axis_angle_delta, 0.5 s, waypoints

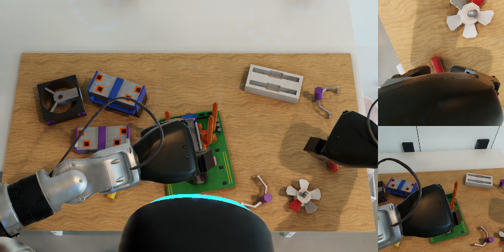R 295 -226 49, 1 1 -100, 18 98 1, 26, tips -30 67 135, -29 100 127, -56 40 57. L 244 43 126, 37 -5 -93, 13 -99 10, 25, tips 2 67 131, 4 98 134, 43 42 57. Camera 0 0 859, 38 4 -92, 9 -100 -1

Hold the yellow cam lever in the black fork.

right position: 0.0 0.0 0.0; rotation: -0.61 0.30 -0.73 0.1; gripper: 3.3; thumb: 0.0 0.0 0.0; index: 0.0 -0.1 0.0
left position: -2.1 9.2 -1.2; rotation: 0.12 0.89 -0.43 26.9; gripper: 3.9; thumb: 0.1 -0.4 0.1; index: 0.1 0.4 0.1
